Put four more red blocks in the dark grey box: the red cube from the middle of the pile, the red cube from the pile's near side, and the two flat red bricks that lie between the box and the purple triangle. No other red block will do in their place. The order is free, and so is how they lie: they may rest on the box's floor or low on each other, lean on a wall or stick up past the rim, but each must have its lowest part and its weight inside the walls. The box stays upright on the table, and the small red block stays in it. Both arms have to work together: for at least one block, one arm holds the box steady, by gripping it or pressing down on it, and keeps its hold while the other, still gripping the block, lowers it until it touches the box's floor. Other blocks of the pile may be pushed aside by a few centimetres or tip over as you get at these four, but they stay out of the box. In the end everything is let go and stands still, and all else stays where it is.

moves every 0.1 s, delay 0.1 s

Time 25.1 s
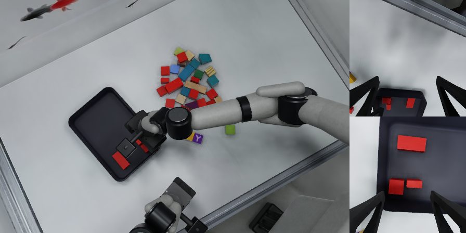C580 R476744275473593475428497569070e575682291 L499732229502600497435499424089e505672147

R531497516505495495500
R522500515504498496500
R524502514503497495500
R528500514504495495500
R531497516505494495500
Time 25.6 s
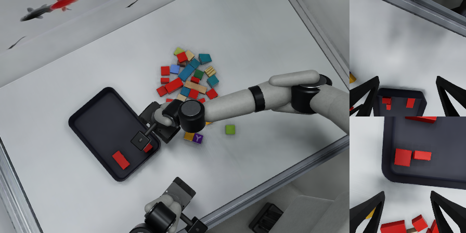C580 R487744283480596481424497565070e583679297 L499732229502600497435499424089e505672147

R521499513503497496500
R523501513503497496500
R527500512504495495500
R529498512504494495500
R521499514503497496500
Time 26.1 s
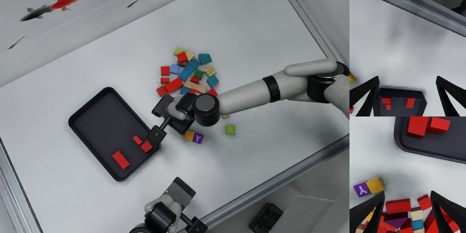C580 R499744290487598487420497560070e590674302 L499732229502600497435499424089e505672147

R518501510503497496500
R517502506504495495500
R515502503504495495500
R511500504503496497500e505497502
R508500503502497498500e505499502
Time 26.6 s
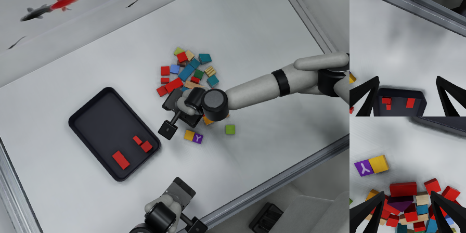C580 R507745297493600494417498556070e594670305 L499732229502600497435499424089e505672147

R507503500501497497500
R506506498501497496500
R506507497502497496500
R505506499503497496500
R503504499503497497500
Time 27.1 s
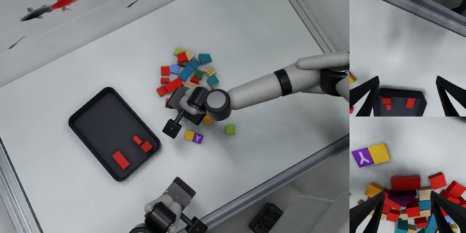C580 R510747298497600497416499554070e595669305 L499732229502600497435499424089e505672147

R502503499502497497500
R503503498501498497500
R502501497
R501500496
R501500497
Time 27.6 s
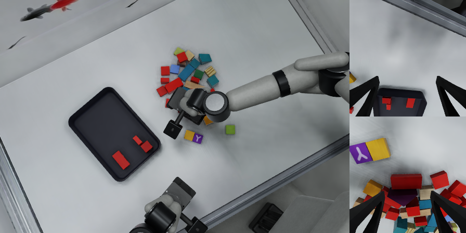C580 R511748299499600500415500553070e594669305 L499732229502600497435499424089e505672147

R501500497
R501500497
R500500497
hold
hold
hold
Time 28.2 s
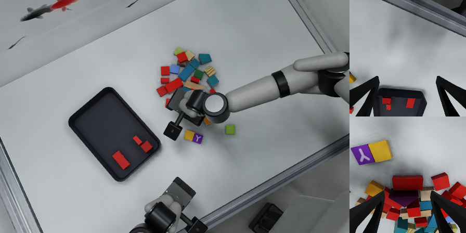C580 R511748298500600500414501552070e594669304 L499732229502600497435499424089e505672147

hold
R500504499
R500508498
R500515498
R500518498
R500518498
R499514498
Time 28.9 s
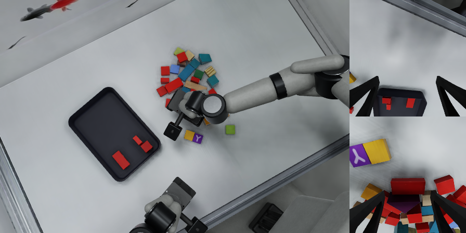C580 R511753298502600500415502552070e593671304 L499732229502600497435499424089e505672147

R498510498
R498509498
R498508499
R499508499
R499506499
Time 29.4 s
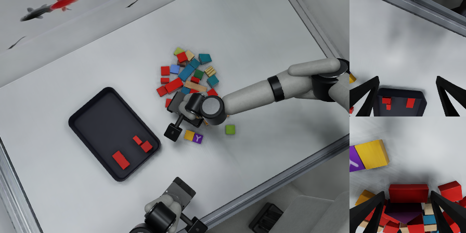C580 R511757298502600500415502552070e592673303 L499732229502600497435499424089e505672147

R498505499
R498505499
R498504499500499502495
R498503499500499502495
R499502500500500501492
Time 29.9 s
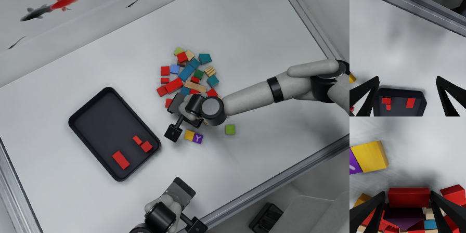C580 R511759298501600500414501551067e592674302 L499732229502600497435499424089e505672147

R499501500500500501492
R499501500500500501492
R499501500500500501492
R499501499500500501495
R500501499500500500495
